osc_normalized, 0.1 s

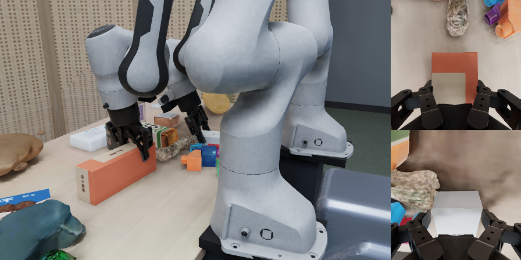R 288 -146 22, -42 -10 -90, 24 -97 0, 76. L 348 146 62, -2 -26 -97, -100 7 0, 51. Camera -192 812 424, 45 -83 -33, -88 -48 0

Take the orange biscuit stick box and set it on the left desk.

[0.003, -0.003, 0.002, 0.000, 0.000, 0.000, -0.73, 0.000, 0.000, 0.000, 0.000, 0.000, 0.000, -0.27]
